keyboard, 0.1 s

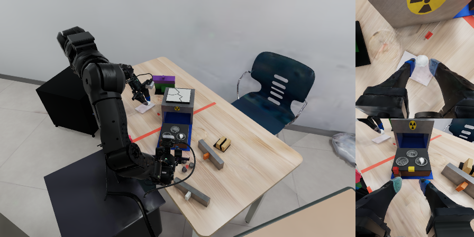R -31 739 616, 9 37 93, 100 0 -10, 35. L -168 771 963, 47 87 -14, -27 -1 -96, 27. Camera 825, 0 68 73, 100 0 0

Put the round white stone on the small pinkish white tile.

L> d1 w5 e1 x27
